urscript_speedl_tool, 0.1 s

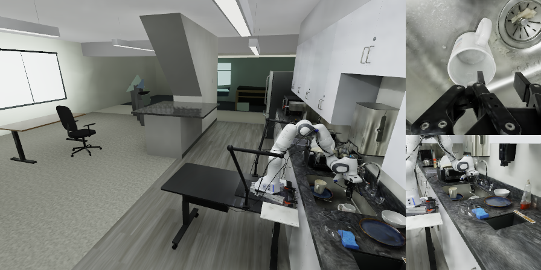R 1167 990 1361, 12 98 -12, 72 0 70, 44. Camera 1137, 0 32 95, 100 0 0

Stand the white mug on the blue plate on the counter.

speedl(in_tool([0.000, 0.000, 0.000, 0.00, 0.00, 0.00]), a=5)
rq_move(126)
